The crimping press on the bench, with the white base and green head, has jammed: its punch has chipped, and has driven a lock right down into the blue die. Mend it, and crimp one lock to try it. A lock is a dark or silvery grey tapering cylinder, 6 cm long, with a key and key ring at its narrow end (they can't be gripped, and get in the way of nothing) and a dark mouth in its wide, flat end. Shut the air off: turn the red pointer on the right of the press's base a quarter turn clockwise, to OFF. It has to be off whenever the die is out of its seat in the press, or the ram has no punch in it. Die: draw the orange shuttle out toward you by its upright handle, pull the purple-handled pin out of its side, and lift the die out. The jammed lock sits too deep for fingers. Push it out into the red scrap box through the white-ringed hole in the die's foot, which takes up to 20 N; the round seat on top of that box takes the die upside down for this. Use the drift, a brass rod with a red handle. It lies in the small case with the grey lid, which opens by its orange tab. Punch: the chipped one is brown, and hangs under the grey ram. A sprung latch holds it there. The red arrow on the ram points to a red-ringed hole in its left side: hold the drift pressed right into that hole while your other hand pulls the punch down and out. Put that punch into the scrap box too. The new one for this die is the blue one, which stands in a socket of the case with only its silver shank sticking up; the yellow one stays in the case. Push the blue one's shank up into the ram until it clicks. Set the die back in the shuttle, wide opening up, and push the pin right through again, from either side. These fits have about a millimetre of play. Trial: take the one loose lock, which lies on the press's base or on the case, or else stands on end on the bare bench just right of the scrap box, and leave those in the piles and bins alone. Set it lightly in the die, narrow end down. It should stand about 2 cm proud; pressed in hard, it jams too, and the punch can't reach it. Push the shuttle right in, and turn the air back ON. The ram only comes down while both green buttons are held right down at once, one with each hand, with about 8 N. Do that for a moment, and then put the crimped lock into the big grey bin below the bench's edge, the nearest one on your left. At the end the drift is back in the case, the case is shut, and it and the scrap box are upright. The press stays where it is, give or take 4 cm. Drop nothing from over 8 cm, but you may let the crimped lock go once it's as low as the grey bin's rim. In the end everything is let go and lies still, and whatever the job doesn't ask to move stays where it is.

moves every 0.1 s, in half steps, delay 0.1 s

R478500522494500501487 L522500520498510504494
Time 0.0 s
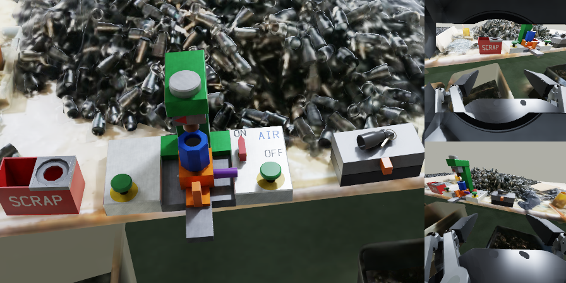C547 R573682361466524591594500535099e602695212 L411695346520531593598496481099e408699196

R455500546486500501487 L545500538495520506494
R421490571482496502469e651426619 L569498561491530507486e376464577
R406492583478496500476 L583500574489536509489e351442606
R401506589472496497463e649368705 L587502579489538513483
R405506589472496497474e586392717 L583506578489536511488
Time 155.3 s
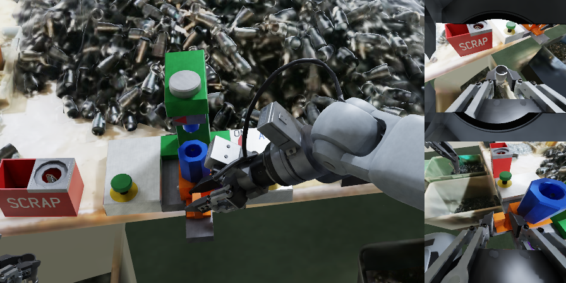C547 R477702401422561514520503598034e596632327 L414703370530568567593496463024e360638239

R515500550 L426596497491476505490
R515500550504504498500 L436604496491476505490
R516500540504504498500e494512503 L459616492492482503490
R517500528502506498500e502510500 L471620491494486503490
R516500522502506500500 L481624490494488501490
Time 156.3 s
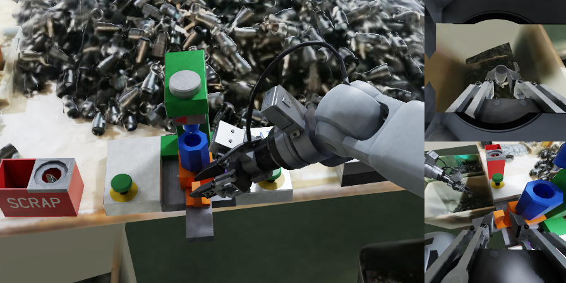C547 R480697405422561515521503598034e598631327 L398762366507576565600500490024e362647255

R546442502 L492568495498494502490
R554442499 L498546500
R576444487504514504500 L496520504e504518504
R591446473507524509500e605510416 L502504504e502512498
R603454452507530513500e619526387 L504496504
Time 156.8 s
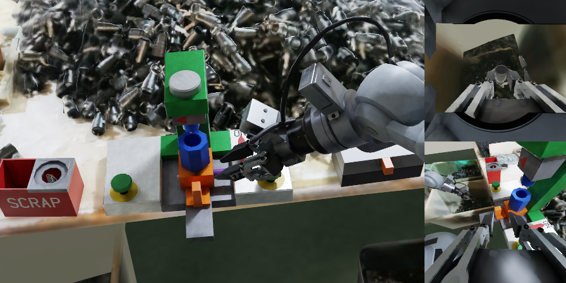C547 R496684401422558523530502595034e612628314 L396773365504577564600501493024e363652261

R600458441508534517500 L501496506
R590466444507530515500 L504496504
R575472449505524513500 L504496504
R555476467503518508500 L504496504
R542486480502514504500 L504496504
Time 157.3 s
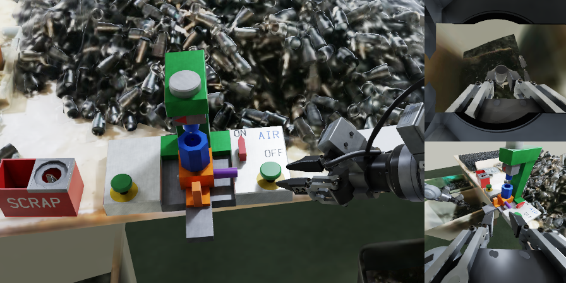C547 R515676389424548543550502587034e632632290 L396773365504577564600501493024e363653260

R525492494502508502500 L504496504
R516496504 L504496504
R509498509 L502498504
R511498509
R511498509
R511498511
R511498511
R513498511
R513498511
R513498511
R513498511
R511498511
R509498509
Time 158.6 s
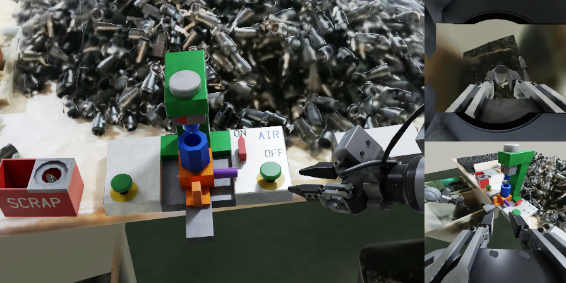C547 R518675387425547546553502585034e635633284 L396772365504576564600500493024e363653261

R507498507
R505498507
R505498507
R506498505
R506498505
R506498505
R506498505
R506498505
R504500504
R502500504
hold
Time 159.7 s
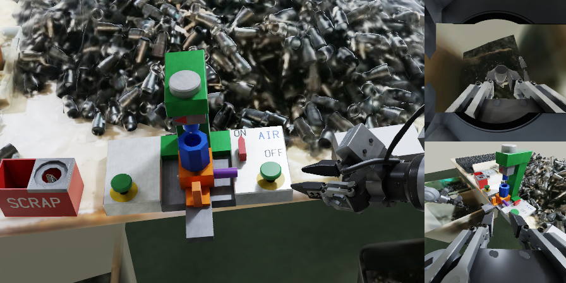C547 R519674388425547547554501584034e635633284 L397772365504576564600500493024e363653261

hold
hold
L500500500500498500527
L500500500500498500527
L502500498500500500523
L502502496498500500507
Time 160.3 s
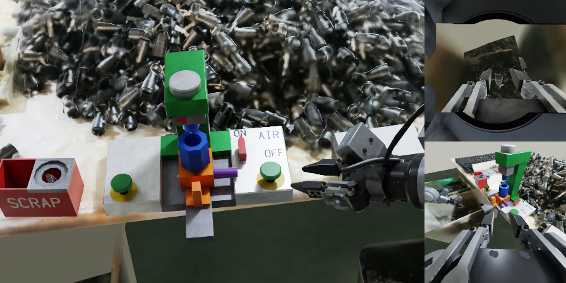C547 R519674388425547547554502584034e635633284 L396772366504576565600500494049e363653261

hold
hold
hold
L500470496506500501500
L501438492510500501500
